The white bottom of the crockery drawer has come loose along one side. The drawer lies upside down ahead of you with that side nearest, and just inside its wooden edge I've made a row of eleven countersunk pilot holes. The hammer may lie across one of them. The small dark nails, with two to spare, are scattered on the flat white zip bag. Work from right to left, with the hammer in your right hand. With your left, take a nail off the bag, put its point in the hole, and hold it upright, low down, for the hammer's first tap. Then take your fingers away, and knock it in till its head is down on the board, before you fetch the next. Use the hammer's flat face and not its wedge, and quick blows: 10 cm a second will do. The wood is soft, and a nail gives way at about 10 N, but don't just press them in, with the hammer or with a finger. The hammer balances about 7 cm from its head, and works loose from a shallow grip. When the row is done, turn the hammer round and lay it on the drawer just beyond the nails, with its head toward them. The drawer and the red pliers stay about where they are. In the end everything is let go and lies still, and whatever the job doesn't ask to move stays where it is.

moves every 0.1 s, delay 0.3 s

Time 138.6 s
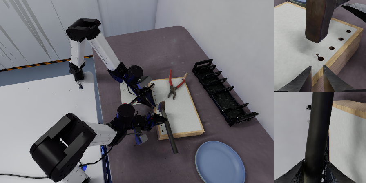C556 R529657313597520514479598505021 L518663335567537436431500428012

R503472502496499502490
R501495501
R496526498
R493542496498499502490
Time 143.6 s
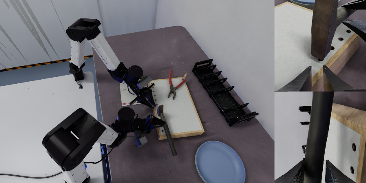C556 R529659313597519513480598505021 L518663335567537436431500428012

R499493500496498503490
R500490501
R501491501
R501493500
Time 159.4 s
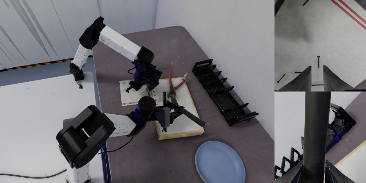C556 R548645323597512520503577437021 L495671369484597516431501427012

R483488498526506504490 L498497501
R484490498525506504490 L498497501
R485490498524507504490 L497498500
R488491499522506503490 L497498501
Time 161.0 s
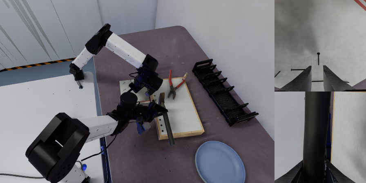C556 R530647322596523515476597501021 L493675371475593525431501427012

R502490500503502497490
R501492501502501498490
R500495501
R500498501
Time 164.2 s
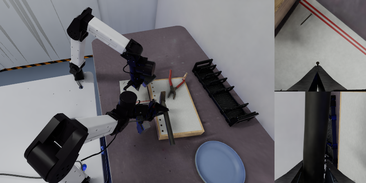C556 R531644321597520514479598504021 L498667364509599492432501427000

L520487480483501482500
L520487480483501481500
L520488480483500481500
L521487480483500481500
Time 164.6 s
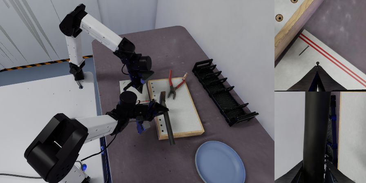C556 R531644321597520514479598504021 L503665357528592473431500427000

L521486480482500481500
L520486480482501481500
L520487481483501480500
L519488482483500480500
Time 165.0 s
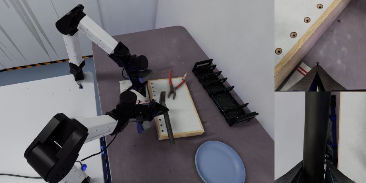C556 R531644321597520514479598504021 L508664351546577456431499427000

L519489482483500481500
L518488481483501481500
L513488486488501486500
L511489489493501492500
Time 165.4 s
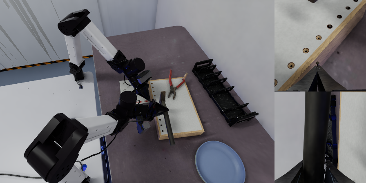C556 R531644321597520514479598504021 L515664344561553441431499427000

L510492490497501495500
L509494490498500497500
L509493492498500497500
L509494494499500497500
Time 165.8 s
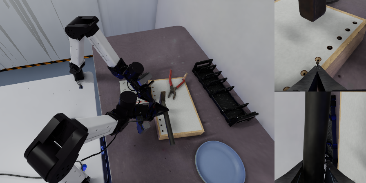C556 R531644321597520514479598504021 L518664340565541436431499428000

L509494494499500497500
L509495494499499497500
L509495494499499497500
L507493497499499497500
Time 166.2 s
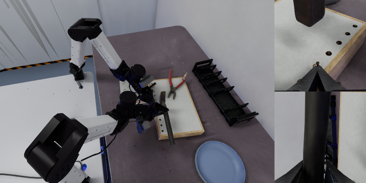C556 R531644321597520514479598504021 L520665337565540435430499429000

L504492499499499497500
L503493499
L503493499
L503493499
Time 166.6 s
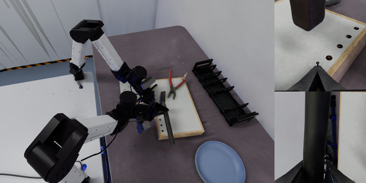C556 R531644321597520514479598504021 L522665336566540436430499428000

L503494500
L502494500
L502495500
L502497500
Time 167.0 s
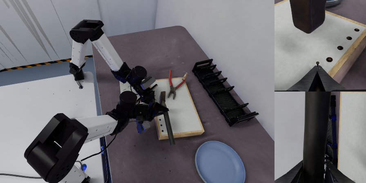C556 R531644321597520514479598504021 L522665335566539436431499428000

hold
hold
hold
hold
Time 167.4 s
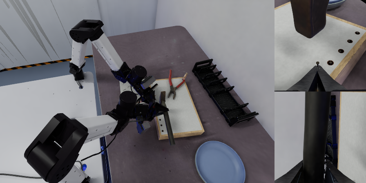C556 R531644321597520514479598504021 L523664335567538436431500428000

R499503499 L500502500
R498506499 L499505500
R498508498 L499507500
R497509498 L499509500
R498506498 L498508501
R498506498 L497507501
R497507498 L497507501
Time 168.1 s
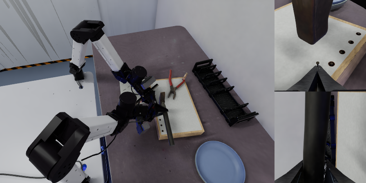C556 R530646321597520514479598504021 L523664335567537436431500428000

R497506498 L497507501
R498503498 L498506501
R499501498 L499506500
R500502498 L499505500
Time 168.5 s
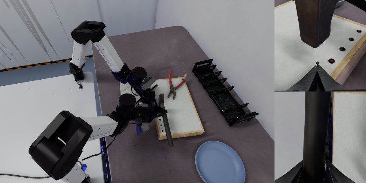C556 R530648321597520514479598504021 L523665335567537436431500428000

R500502498 L498505501
R499502498 L498506501
L498506501
L498506501
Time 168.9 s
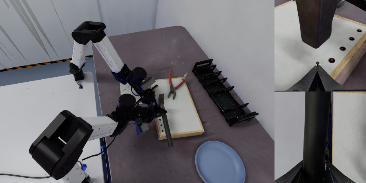C556 R530648321597520514479598504021 L523666335568536436431501428000

L498505501
L498505501
L498505501
L498505501
L498505500
L498504500
L499503500
L498504501
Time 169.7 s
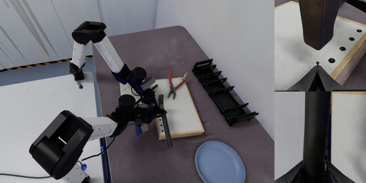C556 R529648321597520514479598504021 L523666335568536436431501428000

L498504501
L498503501
L498503501
L498503501
L499501501
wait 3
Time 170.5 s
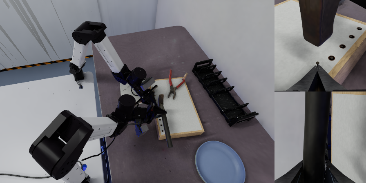C556 R529648321597520514479598504021 L523666335567537436431500428000

hold
R500515500
R500530500 L500501500
R500539500
R500524501
R498521500497498501490
R497502501495497503490
R497479505497496502490
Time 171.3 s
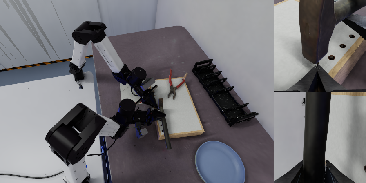C556 R530656321598517513482598509021 L523667335567537436431500428000

R498465506498497501490
R496476508 L500499500500501500514
R494492508497498501490 L500498500500501500512
R495502505497499502490 L497492504500500499508
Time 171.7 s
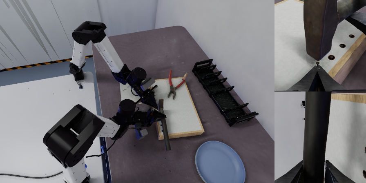C556 R530653319597519512480598507021 L523667335567537436431500428000

R499500502 L495488510
R502499502 L492486516
R505498504 L490483519499500496500
R501514502 L495484510499501495500
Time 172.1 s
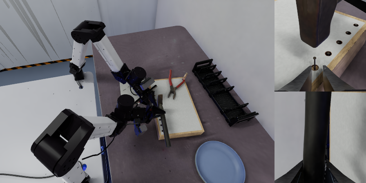C556 R528650321597520513479598504021 L520667337565540436430498428012

R497530500 L501485500498501495500
R493538499 L504485496498502494500
R498506502 L504485496498502494500
R501486503496498502490 L504485496498501494500
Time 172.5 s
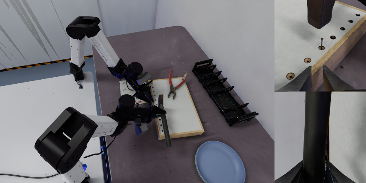C556 R529653321597520513479598505021 L517666343566542437432498427012

R503476504495497502490 L505485496498501494500
R501496503 L504487497499501495500
R496524501 L503491497499501497500
R493541499497498502490 L502494498
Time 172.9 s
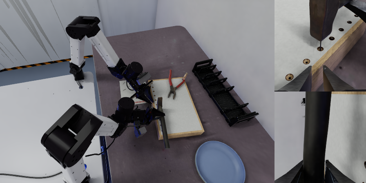C556 R529651321597519513480598506021 L517665343566540436431498428012

R497509503 L501497499
R501486504496498502490
R503476505495498503490
R501496504
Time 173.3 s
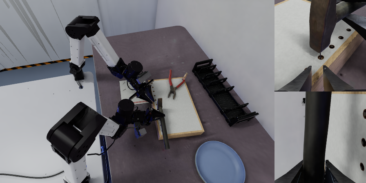C556 R529656321598517513482598509021 L517663342566538436430500428012

R496525501
R492543499497498501490
R497509502
R501486504496498502490
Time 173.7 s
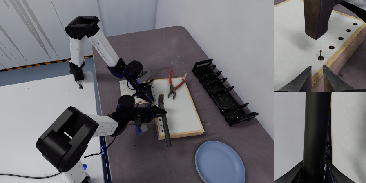C556 R529655321597520512480598506021 L517663342566538435430500428012

R503476504495498503490
R501497503498498501490
R496525501498498501490
R492542499497498502490
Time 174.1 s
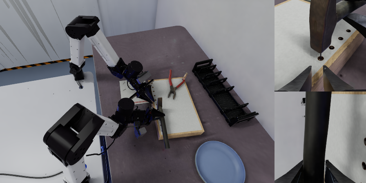C556 R529652321597519512480598507021 L517663342566538435430500428012

R497509502
R501486504496498502490
R503476504494498503490
R501496503498498501490
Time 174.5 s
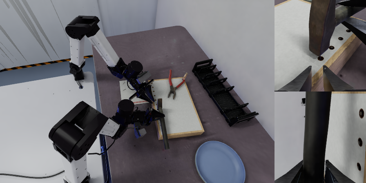C556 R529657321598517512482598509021 L517663342566538435430500428012

R496525501498498501490
R492542499497498502490
R497509502
R501486504496497502490
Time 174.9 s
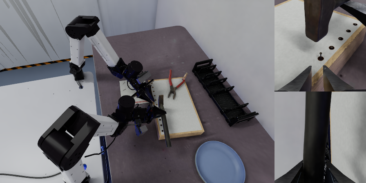C556 R529653321598518512481598507021 L517663342566538435430500428012

R504476504495497502490
R501496503
R496525501
R492542499497499502490
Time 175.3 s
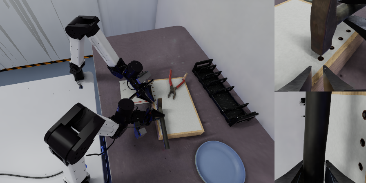C556 R529653321597519513480598507021 L517663342566538435430500428012

R497509502
R501486503496498502490
R504476504495497503490
R501496504498498501490
